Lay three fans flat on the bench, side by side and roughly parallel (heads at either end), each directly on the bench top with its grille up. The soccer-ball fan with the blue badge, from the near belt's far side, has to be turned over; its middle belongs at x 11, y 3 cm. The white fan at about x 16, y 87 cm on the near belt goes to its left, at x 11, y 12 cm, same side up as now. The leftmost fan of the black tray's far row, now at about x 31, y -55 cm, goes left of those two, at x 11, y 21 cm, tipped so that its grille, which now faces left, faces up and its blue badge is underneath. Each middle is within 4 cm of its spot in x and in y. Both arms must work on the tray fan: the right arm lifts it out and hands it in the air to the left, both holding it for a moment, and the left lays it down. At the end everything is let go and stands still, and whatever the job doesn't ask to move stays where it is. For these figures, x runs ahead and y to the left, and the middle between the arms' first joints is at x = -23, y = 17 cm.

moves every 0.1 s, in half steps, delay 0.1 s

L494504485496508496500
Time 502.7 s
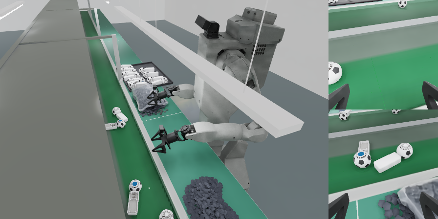C534 R470711579407536488489503599089e628702590 L486712458408537488488502599089e642702480

L487508470495516491500
L478508447489526487500
L471508434486530482500
L470510432484536480500
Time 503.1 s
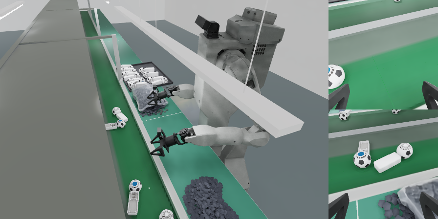C534 R470711579407536488489503599089e628702590 L484713452410543497499505600089e640702469

L468510424484538480500e451480331
L467512420484540480500e446466325
L466514412482542478500e439452316
L466512410483544476500e433438313
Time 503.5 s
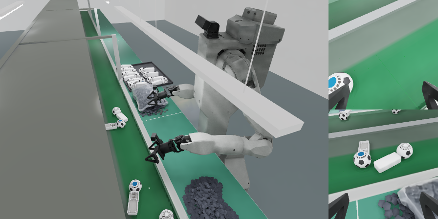C534 R470711579407536488489503599089e628702590 L480716443415552511520511597089e633700446

L465512403481548476500e425424310
L465510401481550476500e421412312
L465508401481554476500e416402319
L467506404480558478500e409394327
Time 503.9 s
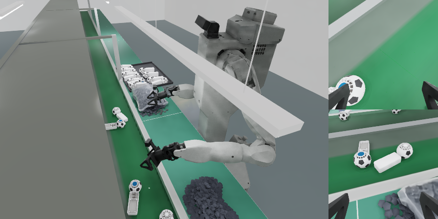C534 R470711579407536488489503599089e628702590 L476719432426562525542514590089e624692423

L471506406480562478500e404390338
L471504404480562478500e400388352
L473502402480564478500e396392367
L473500402480562480500e392398387
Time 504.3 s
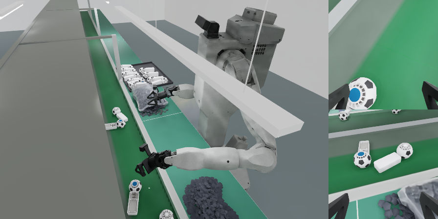C534 R470711579407536488489503599089e628702590 L473721426438569538563514576089e615682407

L473496400482560482500e394410409
L474492406484552484500e399428434
L478490427487538488500e422450457
L479494435487536490500e427462469
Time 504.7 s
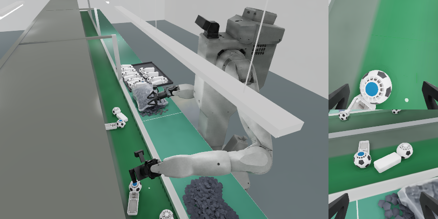C534 R470711579407536488489503599089e628702590 L470722417458577549584511554089e601672395

L483494452491526495500e448476482
L481492458493524495500
L487494470494518495500
L483496470494520495500
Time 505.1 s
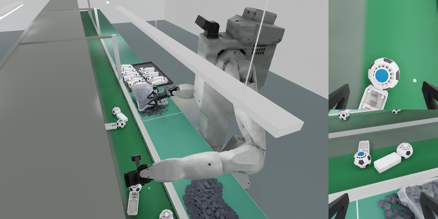C534 R470711579407536488489503599089e628702590 L468723409473581552593508536089e591668392

L489498475496516498500
L485498472494518495500
L485500470495522493500
L483500474497522494500
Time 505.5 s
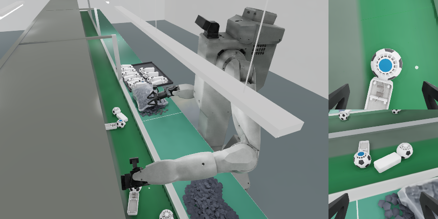C534 R470711579407536488489503599089e628702590 L467723404483584552597505522089e583666392

L481494486498512500500
L489496487498510500500
L498504486498512496500
L494504485496514496500e470482495
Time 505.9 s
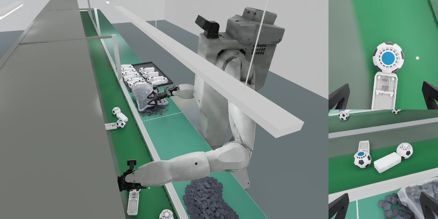C534 R470711579407536488489503599089e628702590 L465723401491585552599503512089e576666393

L490500485496512498500e471478493
L490494481496512498500
L489486475498510500500
L492492485
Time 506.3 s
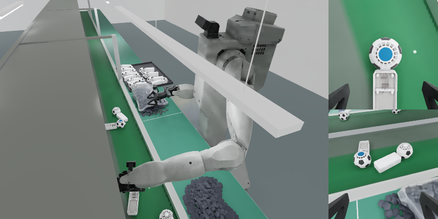C534 R470711579407536488489503599089e628702590 L464724399498586551600501503089e571664394

L498502498e494490495
L502508502e498492496
hold
L497492492
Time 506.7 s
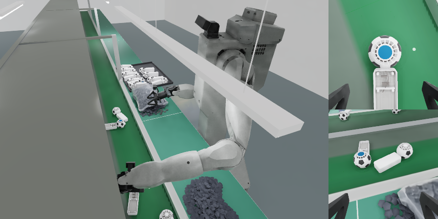C534 R470711579407536488489503599089e628702590 L465725399500586551600499500089e569663393

L499494492
L502500496
hold
hold
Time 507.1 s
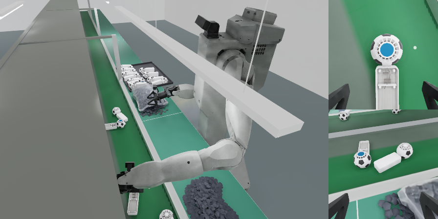C534 R470711579407536488489503599089e628702590 L464724398499586550600500501089e569662393

hold
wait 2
L503512510
L506524521
L508540533500498498500
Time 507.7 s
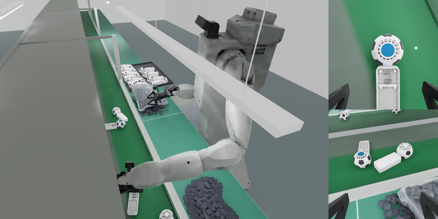C534 R470711579407536488489503599089e628702590 L464725398498586550600501501089e569663393

L513552542
L511556546e507512505
L509556547e505512507
L505530527
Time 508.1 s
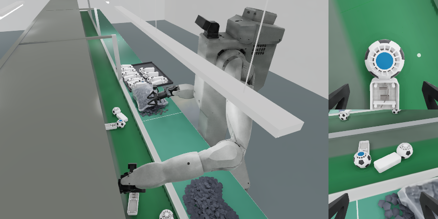C534 R470711579407536488489503599089e628702590 L466735405499586550600500502089e571665394

L496518516
L496522516
L502530520
L502522520
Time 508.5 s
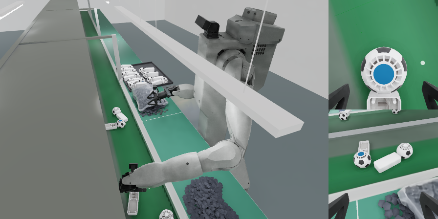C534 R470711579407536488489503599089e628702590 L465738408498586550600501502089e571666395

L504524517
L503520512
L501520512
L500518514
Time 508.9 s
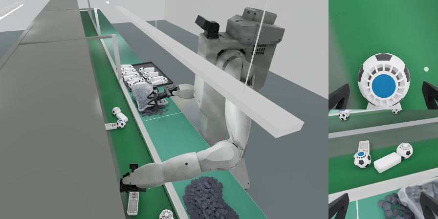C534 R470711579407536488489503599089e628702590 L465741411499586551600501502089e570668397

L502522514
L502520514
L503518512
L503512508500498500460
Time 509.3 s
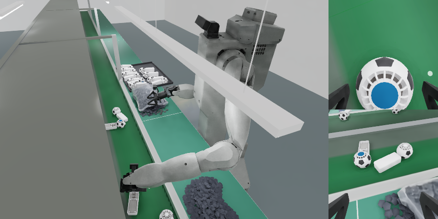C534 R470711579407536488489503599089e628702590 L465744412499586551600501502089e570669398

L503508506500498500460
L506506505500500498460
L504506502498500498460
L504504502498500498460
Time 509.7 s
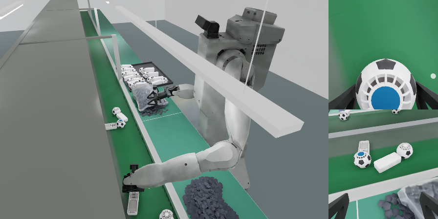C534 R470711579407536488489503599089e628702590 L465745413497586551600502503067e570669398

L504504502500500498460
L502504500
L502502502
L502502504
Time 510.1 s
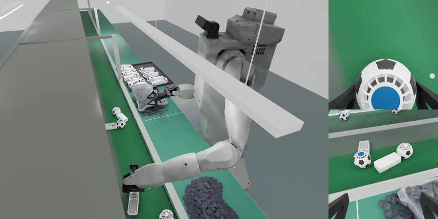C534 R470711579407536488489503599089e628702590 L465745413498586551600501503067e570669398

hold
L502476502502498498490
L502448502506498497490
R502498486494496499500 L499428508513494495490
R503496474490490499500e498500520 L490414503514490498490
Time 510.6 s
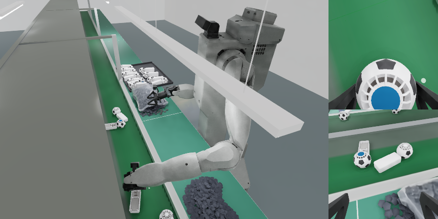C534 R470711579407536488488504599089e628702591 L467741415501584554600497504067e571669397

R501496478490492499500e495500524 L490432499510492499490
R502494464486486496500 L495444511515490496490
R504490448480480496500 L495442530523486491490
R503486436476476497500 L493442545529484489490
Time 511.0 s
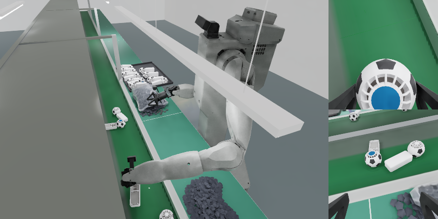C534 R471711573410536477481513597089e628702593 L466729417500578563599492510067e572666395

R503486436474478497500 L490452551531484490490e498496498
R505490440474478495500 L491460559534484488490e500498500
R503490440476478495500 L493462560534484486490
R503492438476478495500 L488452553534480488490
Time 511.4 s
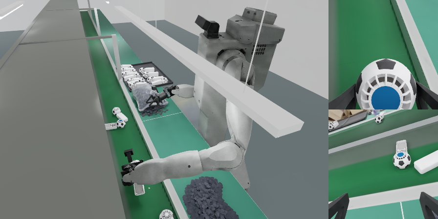C534 R472708560416532457466531589089e625703593 L466720428499562579596479518067e572667396

R503492438476478495500 L489454557533482490490
R503492440476478495495 L495462562534484488490
R503492440474478495495 L495466564534482486490
R503492440474478495500 L495464564534482486490e517518510
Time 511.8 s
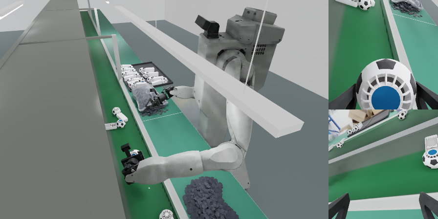C534 R473706548425525439454547575086e621705593 L464711439493542590591465523067e574671398

R503492440476478495500e469510509 L495462562534484488490e519518510
R503492438476478495500e467510510 L495460558534484488490
R505490440476476495500 L492458555534482488490
R502492444476478495500 L497462564536484486490
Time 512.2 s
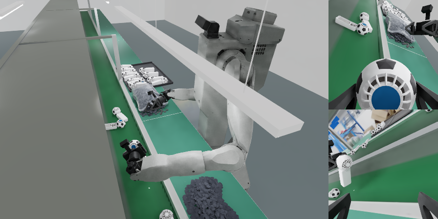C534 R475704535437515424445561558085e616707593 L462704451484521596584451525067e578676401

R503492440476478495500 L498464566536484486490
R503490438476478495500 L499464564536484486490
R501490438474476495500 L497462562536484486490
R501490440474478495500e456510501 L497462562536484486490
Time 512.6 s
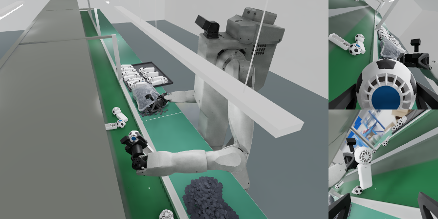C534 R476702522453501412439572534085e608709592 L461696464471497596574436521067e584685410

R501490440476478495500e454508501 L497460564536484486490
R502494464486486496500 L501474542523492493490
R497496473488488497500 L502476536521492494490
R499494470486488496500 L495472530521488492490
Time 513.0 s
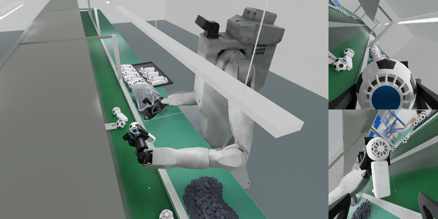C534 R477699513462491408438577518085e602710591 L461692474463484592568428514067e589692418

R502498462486486496500 L493466529521488494490
R501496476490492499500e477502511 L503482530514496498490
R498494482492494499495e478502516 L501486522513496495490
R500498484494492499495 L497482512513494495490
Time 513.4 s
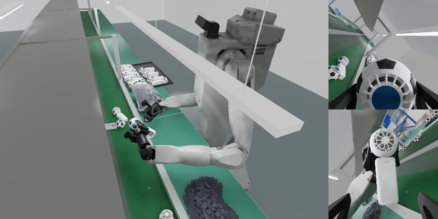C534 R478698507469484406439579506084e598711590 L460688479457476587564423510067e592697425

R498502486494494499500 L497478512510494497490
R498496486494494499500 L500482516510496499490
R502496484494494499500 L500484514510498499490
R500496486494496499500 L497484510510496497490
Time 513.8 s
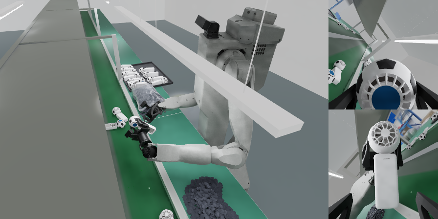C534 R478699505473481406439580501080e595711591 L459686482453472584561421508067e593699429

R500498486494496499500e485500510 L495484509508496497490
R502498486494494497500e484500514 L499482510508496499490e504502502
R501498492 L499488506e500498496
R495502506 L500492500
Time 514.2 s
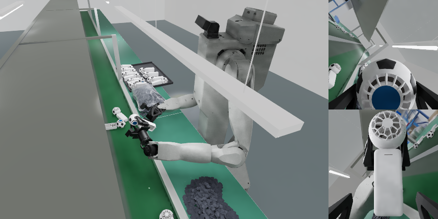C534 R479698501476477406440580495080e593711592 L459685485450468581559419504067e594701432

R498502504 L497494492
L497492492
L497492492
L499494494
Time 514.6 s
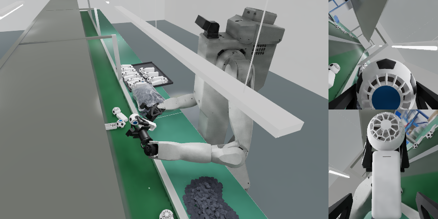C534 R478698501476477406440580496080e593711592 L459685485450468581559419504067e595701432

L498496498
hold
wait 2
R493496489498502502500
R486492478
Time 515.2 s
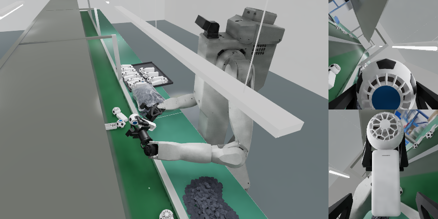C534 R478698502476477406440580496080e592711592 L459684484450468580559419505067e595701431

R482488464498504502500
R481480454
R492484465
R491488471498502502500
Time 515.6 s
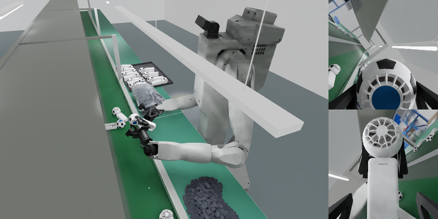C534 R475695495474475407440580495080e590711588 L459684484450468580559420505067e594701431

R491492471
R489494471e485500492
R495492477e486500500
R496490481
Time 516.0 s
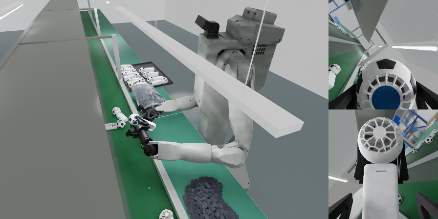C534 R473695492473475407440580496080e588712585 L459684484450468580559420505067e594701431

R496494485
R496496483
R496494483
R496492479
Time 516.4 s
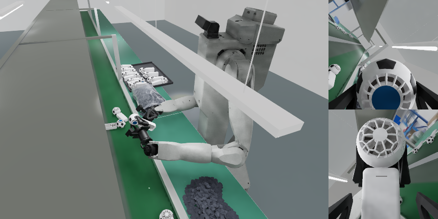C534 R472695490473475407440580496080e586712584 L459684484450468580559420505067e594701431

R498492480
R500494486500500500460e494500503
R501496492500500500460e495500507
R502498496500500502460
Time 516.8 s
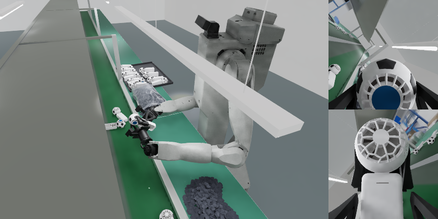C534 R472694487473475407440580496057e585712583 L459684484450468580559420505067e594701431

R500500500500500502460
R500500500500502500460
R500498500500502500460
hold
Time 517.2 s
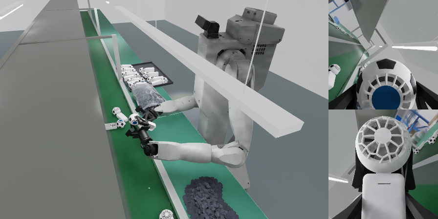C534 R472693486473475407440580496048e585712583 L459684484450468580559420505067e594701431

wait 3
L500500500500500500522
L500500500500500500522
L500500500500500500520
R504498498
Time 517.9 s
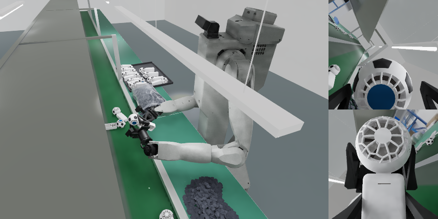C534 R471694486472475407440580497048e585712583 L459684484450467580559420504086e594701431

hold
hold
hold
L510506487
L517510474
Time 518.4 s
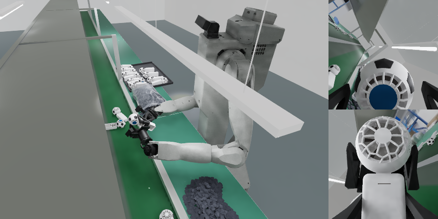C534 R471693486472475407439579497048e585712583 L459683484451467580560420504087e595700430

L525520457
L532530447
R504508515508504499490 L535532444496500498500
R509516531516508498490e525500531 L533534441
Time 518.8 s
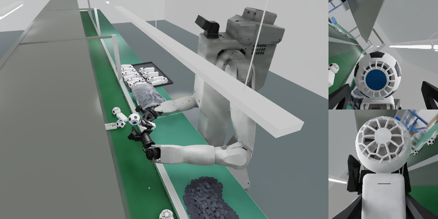C534 R471693487472475407439580497048e585712584 L464685477452466581561421503087e599698427

R516526552527512495490e543498545 L531530439490500499500
R521540565535516494490 L529528441486502500500
R524538567535518494490 L527526439482502502500
R529534562533516494490 L526524434479502504500
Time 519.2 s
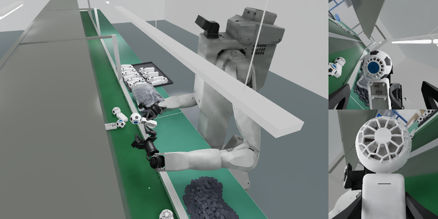C534 R473698497462495408443580519048e593711590 L470689466453471583561421507087e604693419

R527534561533516494490 L526524434475504503500
R525532565535518494490 L524526434473504503500
R525534563535518494490e545486547 L522522432471504505500
R525532563533516494490e538486553 L522522432471504505500
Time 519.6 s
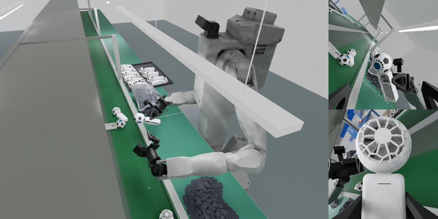C534 R478705509451519415450574545048e604709597 L475693454456482588565426517087e606686409

R524536567533516494490 L524522434471504505500
R527534563535516494490 L524522434473504505500e510460463
R527532561533516494490 L524522434473504503500e510462465
R527532560533516494490e530484540 L522524434473504503500
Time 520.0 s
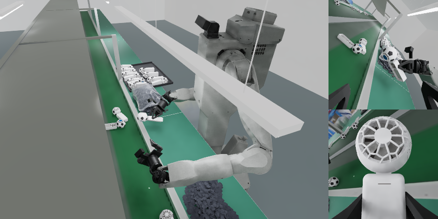C534 R481712522443540429459562567048e611707604 L479696441459497591568433528087e607677401

R523532565535518494490e523484545 L523522436473504505500
R522534569535516494490 L524522432471504505500
R523528563533516494490 L526520433471504505500
R523530561533518494490 L524522432471504503500
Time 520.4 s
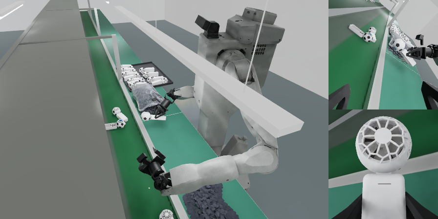C534 R486719536437558448471545585048e617704611 L483700429462512592572442538087e608669394

R525532561533518494490e519486530 L524520434473506503500
R525532563533518494490e512486540 L524522434473506505500
R525532561535514494490 L524520434473508505500
R521530565535516496490 L526520433473510505500
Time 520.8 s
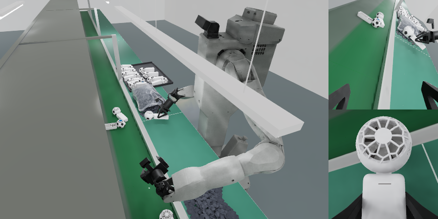C534 R491726550435572475485520597048e622701613 L488704416466529589577454545087e609660388

R527534549529518495490 L524518432473512505500
R532540538523518495490e525492495 L524518434473514505500
R534546520517514494490e525492491 L524520434471516505500
R529546513513512495490 L522516434471518505500
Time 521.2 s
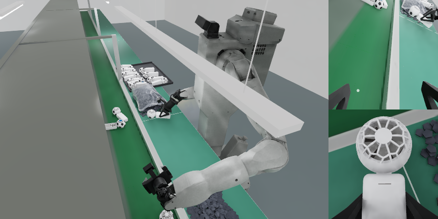C534 R495731558435575494496505600048e626700612 L492708405472542586582464545087e608654384

R525542509508512497490 L518512432473520505500
R522538499502510498490 L518510432473518507500
R517532492 L516510431473518507500
R508526501e519498472 L522514432473520505500
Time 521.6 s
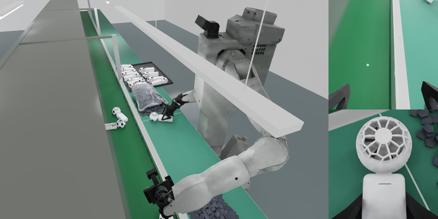C534 R499739559436577501503501600048e629699610 L497712392481557580589475538087e605649381

R502514504e516500470 L520514432473520505500
R502508502 L518512434473518507500e490464485
R502504500502502498514 L520512434473518507500e492460485
R502504504504502500514 L520510430471518507500
